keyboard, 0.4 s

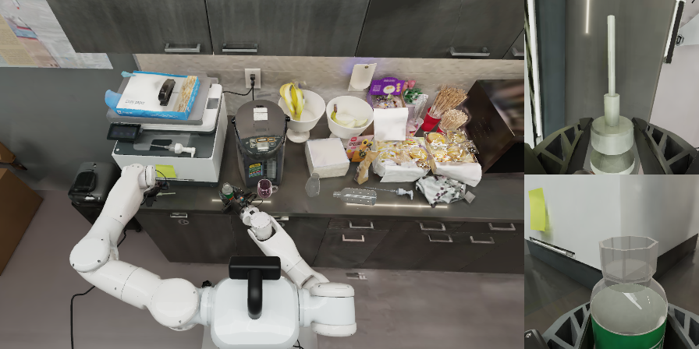R -173 1152 714, -63 18 76, 77 0 64, 35. L -469 1133 680, -11 96 27, 7 28 -96, 34. Camera 1209, -1 82 57, 100 1 0

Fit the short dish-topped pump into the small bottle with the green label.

R> a3 r15 s7 q1 x15 L> d40 r39 s7 i12 e14 j9 x13
